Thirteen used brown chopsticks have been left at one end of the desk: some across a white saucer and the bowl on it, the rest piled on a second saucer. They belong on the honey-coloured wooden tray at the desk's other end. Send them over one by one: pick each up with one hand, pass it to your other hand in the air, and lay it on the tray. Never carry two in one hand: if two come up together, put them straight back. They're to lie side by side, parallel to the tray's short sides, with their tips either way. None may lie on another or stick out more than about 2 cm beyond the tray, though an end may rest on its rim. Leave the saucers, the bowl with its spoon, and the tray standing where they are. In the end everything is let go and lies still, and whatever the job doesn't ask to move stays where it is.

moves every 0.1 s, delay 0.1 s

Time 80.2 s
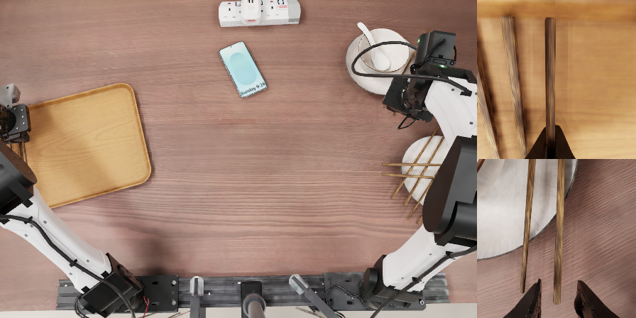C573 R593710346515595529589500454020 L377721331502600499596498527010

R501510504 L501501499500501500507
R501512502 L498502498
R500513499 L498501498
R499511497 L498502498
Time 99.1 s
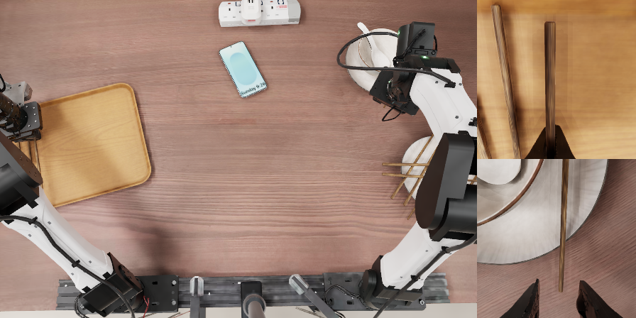C573 R587709349517595528585501448022 L383721332503600498596498526003

L498501498
L498501498
L498501498
R501505500 L498501498499500501514
R501509501500501499500 L498501498499500501511
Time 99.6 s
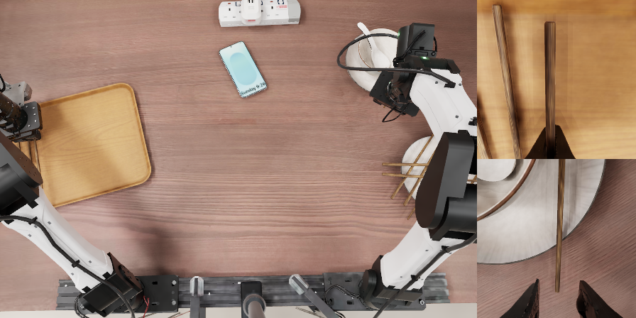C573 R587710350517594529585500448022 L383721332502600498596498527010

R501513500 L498501498499500501508
R500513499 L502501499
R500511500 L504501501
R500506500 L504501501
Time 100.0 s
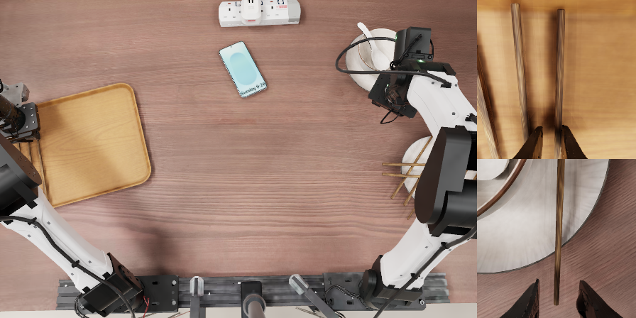C573 R588714350518594528585499448022 L381721331501600498596500527014

R500506500 L504501501
R500507500 L504501501
R500508500 L505501501
R500507499 L504501501
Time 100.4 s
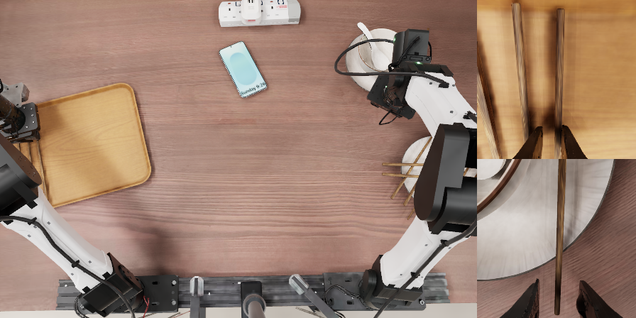C573 R588716350518594528585499448022 L381721331501600498596500527014

R500505499 L505501501
R500503500 L505501501
L505501501
L505501501
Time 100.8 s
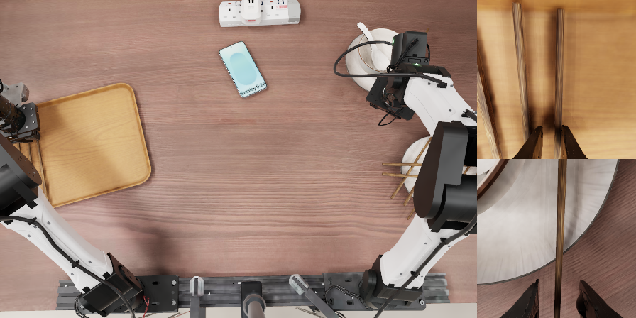C573 R588717350518594528585499448022 L381721331501600498596500527014

L505501501
L505501501
L504501501
L504501501
L504501501
L504501501
L504501501
L503501500
L502501500
L502501500
L502501500
L502501500
L502501500
L502501500
L502501500
L502501500
L502501500
L502501500
R500500500500500500477
R500500500500500500477
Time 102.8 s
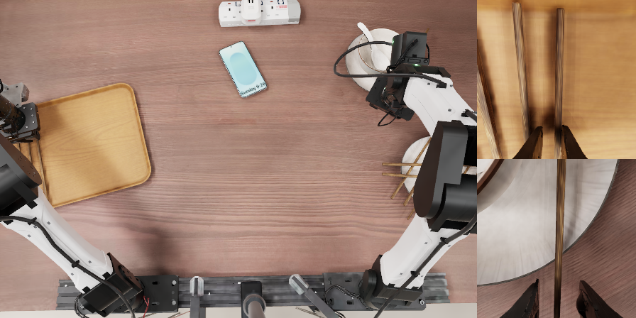C573 R588717350518594528585499447007 L381721331501600498596500527014

R500500500500500500493
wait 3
R505482503503500500497 L497483504503500501500
R511464507507500500497 L493466510506500503500
R516452504507500500497 L496458511506499504500
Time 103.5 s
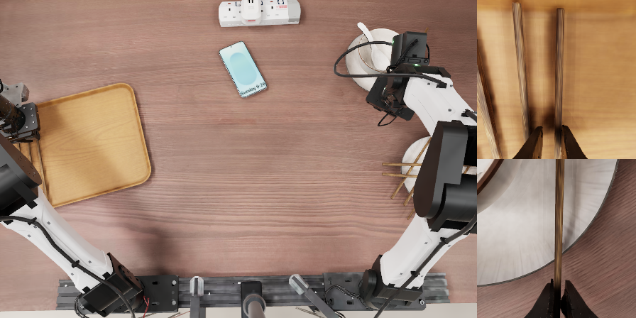C573 R588717350518595527585499447003 L382720330502600496596499527014

R518441503508499499497 L497449516508499505500
R513432509509497499497 L503445520510497506500
R508428512510496499497 L511444522511495507500
R505428512510492500497 L519445522511493507507
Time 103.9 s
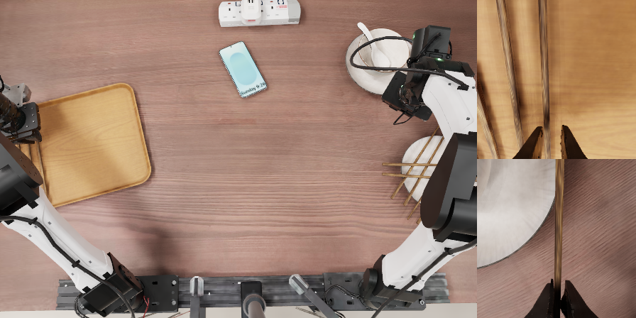C573 R594705346519595525583498444003 L386716330504600493596498528014

R503429509509488500497 L523448520511491507507
R490437505509483499497 L526455516510489506507
R476445502509479499497 L529461511508488504500
R462461497507477500497 L529466509507487504507
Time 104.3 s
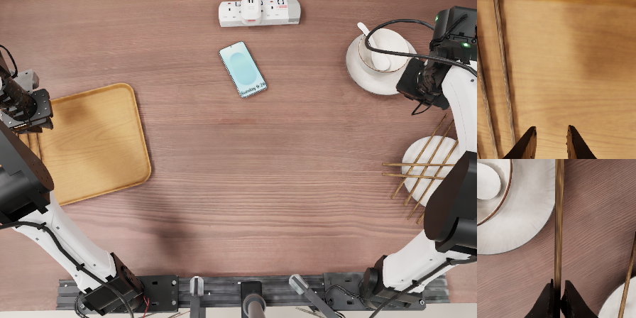C573 R594691345516594530589499454003 L397709333501600496594500534025

R454474495506475500497 L530467509507487504505
R462483495504480500497 L519468508507489504500
R462492491503480500497 L519468508507489503505
R460494490503479500497 L522469507507488503505
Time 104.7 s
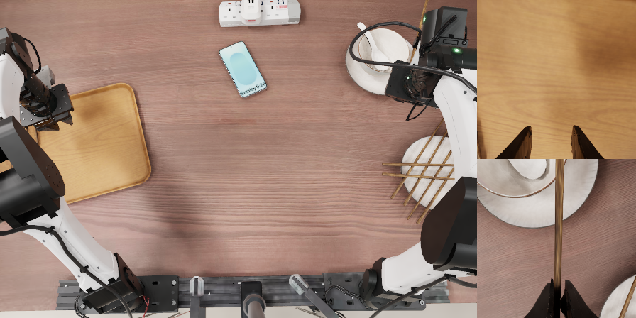C573 R583690343511594532596499471003 L406708334502600495591501542032

R465491492503482501497 L518470507507490503500
R462490493504480501497 L521469508508490503506
R460492491504477501497 L523469507508488503505
R465491491503481501497 L518470507508490503500
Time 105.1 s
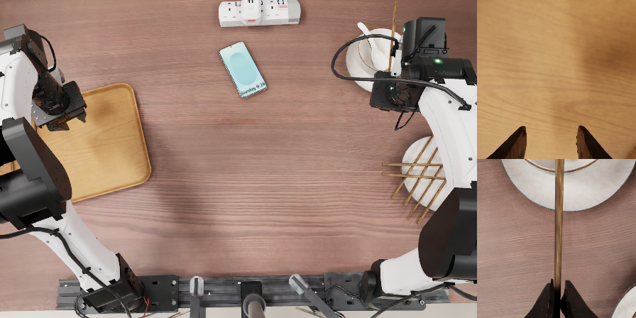C573 R573692339505594533599499488003 L414706334501600494587502548038

R463491491503479501497 L521470508508489503505
R459492490504477501497 L524470507507488502505
R465492492504480501497 L519471506507490502500
R462492491503478502497 L521470508508489502506
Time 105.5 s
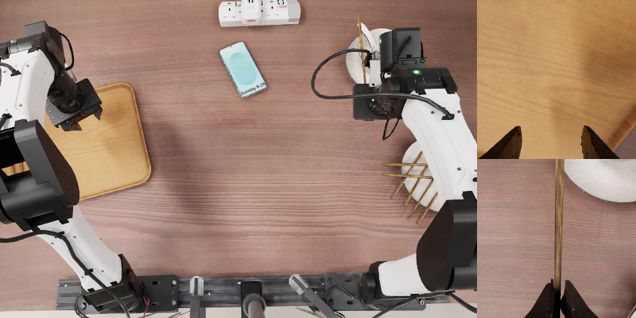C573 R565694337500595532600498504003 L421705334501600493584502554042

R460493490503476502497 L524470507508488502506
R465492491504480502497 L519471507508490502500
R462492490504478503497 L523471507508489502505
R459493488504476502497 L525471506507487501505
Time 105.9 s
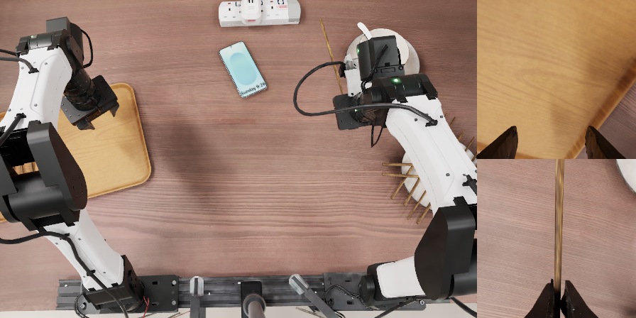C573 R557696334495595531598498520003 L427704335501600493580503560050

R464492490503480503497 L520472506507490501500
R462493489503479503497 L522472507508489501506
R459494488503477503497 L524470508508488501505
R465493489503480503497 L520470507508490501500
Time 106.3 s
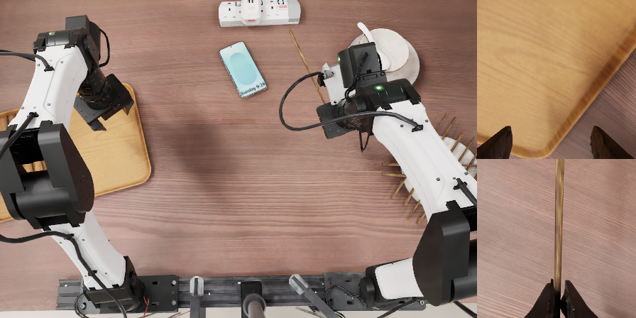C573 R545698330489595529591499541003 L436704334501600491574506567057

R462494488502479503497 L523470509509489501505
R459496487502477503497 L525469511510488501505
R464496489502481503497 L520469510510490501500
R463499487501480504497 L523467511510490500505
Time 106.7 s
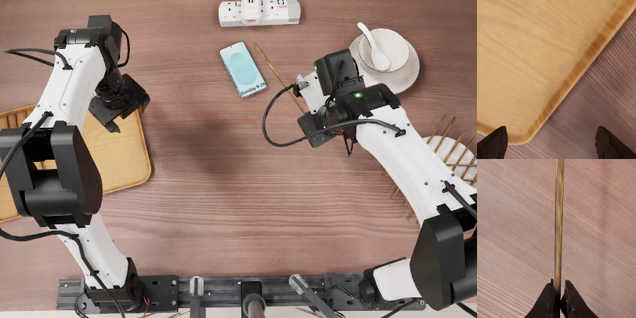C573 R537698327484595527584499555003 L443704334500599490570507571062

R460502485500479503497 L526466512510488500505
R465502487500482503497 L521466513510490500500
R463502486499481503497 L525464517511490500505
R460501486500480503497 L526464517511489500505
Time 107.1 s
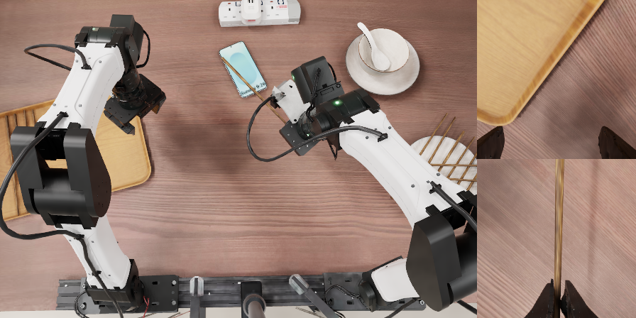C573 R527700324479595523573499568003 L451701333500599489564509576070

R451501484500477503497 L532466517511488500506
R448499485501477503497 L535471516510488499500
R449495488501479504497 L535478514509488499505
R450490493503481505497 L533484513508488499500
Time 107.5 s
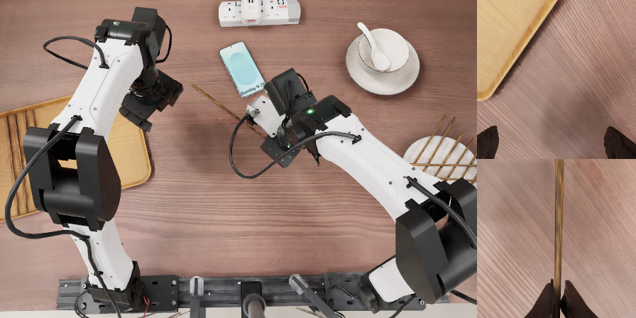C573 R517705318478596516560501580003 L461698334499600492559507580076

R460486498504486506497 L524487512507490499500
R473485501503490506497 L520491512507491499500
R482485503503494505497 L518492513508493498500
R484485504503495505497 L518494512508494498500
